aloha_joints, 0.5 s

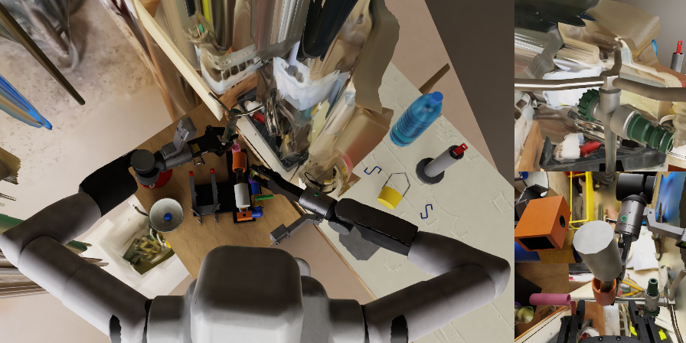R joints 52 65 -92 -121 -27 0 -11, 368 4 165, 48 86 -18, 20 10 98, 53. L joints -70 60 102 -97 -70 -14 -17, 487 75 151, 48 -84 -26, -87 -50 0, 12. Camera 46 10 1223, 30 -1 -95, 3 -100 1
[-1.215, 1.051, 1.787, -1.697, -1.220, -0.249, -0.305, 0.17, 0.908, 1.143, -1.607, -2.106, -0.472, -0.003, -0.200, 0.76]

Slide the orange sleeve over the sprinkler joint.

[-1.178, 1.019, 1.801, -1.655, -1.210, -0.292, -0.300, 0.00, 0.908, 1.143, -1.607, -2.106, -0.472, -0.003, -0.200, 0.76]
